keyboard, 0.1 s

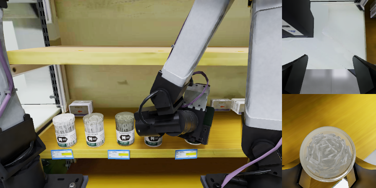R 169 268 452, 56 35 75, 80 1 -60, 56. L -499 68 436, 0 56 83, 100 0 0, 87. Camera 298, 0 30 95, 100 1 0

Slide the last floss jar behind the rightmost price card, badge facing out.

R> x12
